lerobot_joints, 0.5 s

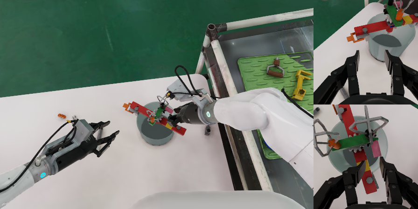R joints 102 -66 -89 61 88 53 -96, 561 -60 205, 31 36 -88, 68 -73 -5, 26. L joints -51 33 52 -82 57 23 -16, 503 155 208, 60 -59 -54, -70 -71 -1, 44. Camera 235 -3 1037, 40 1 -92, 2 -100 0
{"right_j1.pos": 102.5, "right_j2.pos": -66.4, "right_j3.pos": -89.4, "right_j4.pos": 61.5, "right_j5.pos": 88.2, "right_j6.pos": 52.7, "right_j7.pos": -96.3, "right_grip.pos": 27, "left_j1.pos": -50.5, "left_j2.pos": 32.9, "left_j3.pos": 52.3, "left_j4.pos": -82.1, "left_j5.pos": 56.9, "left_j6.pos": 23.1, "left_j7.pos": -16.2, "left_grip.pos": 45}

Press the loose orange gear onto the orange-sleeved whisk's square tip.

{"right_j1.pos": 102.5, "right_j2.pos": -66.4, "right_j3.pos": -89.4, "right_j4.pos": 61.5, "right_j5.pos": 88.2, "right_j6.pos": 52.7, "right_j7.pos": -96.3, "right_grip.pos": 27, "left_j1.pos": -48.9, "left_j2.pos": 30.6, "left_j3.pos": 56.1, "left_j4.pos": -82.4, "left_j5.pos": 60.7, "left_j6.pos": 13.5, "left_j7.pos": -20.3, "left_grip.pos": 46}
